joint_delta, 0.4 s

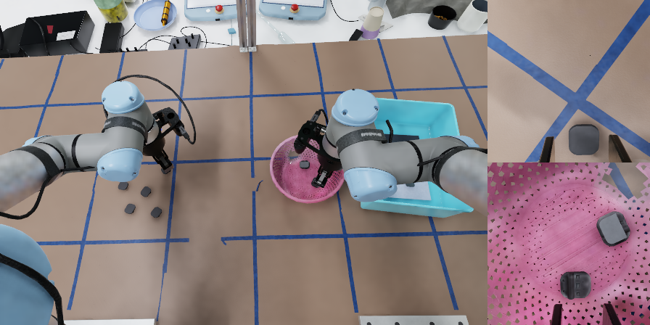R joints 95 -76 120 -134 -91 -53, 465 -198 60, -1 0 -100, 85 -53 0, 34. L joints -89 -111 -114 -45 92 54, 532 257 39, 0 0 -100, -80 -60 0, 42. Camera 167 -10 806, 42 4 -91, -2 -100 -5

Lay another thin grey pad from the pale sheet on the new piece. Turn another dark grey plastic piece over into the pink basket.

R477460487551501593501 L504493500505502504500
